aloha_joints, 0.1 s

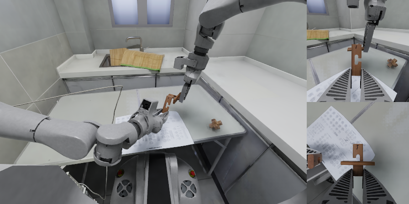R joints 37 -23 -132 -77 84 -57 44, 310 -132 177, 2 15 -99, 85 -52 -6, 27. L joints 11 62 119 -149 -66 -1 61, 215 -26 161, 79 -47 -39, -52 -85 -4, 26. Base. Camera -237 25 554, 81 0 -59, 1 -100 1
[0.192, 1.090, 2.081, -2.600, -1.156, -0.019, 1.057, 0.22, 0.646, -0.409, -2.299, -1.336, 1.463, -1.003, 0.760, 0.23, 0.000, 0.000, 0.000]

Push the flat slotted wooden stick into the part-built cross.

[0.264, 1.022, 1.994, -2.551, -1.167, -0.041, 1.080, 0.00, 0.646, -0.409, -2.299, -1.336, 1.463, -1.003, 0.760, 0.00, 0.000, 0.000, 0.001]
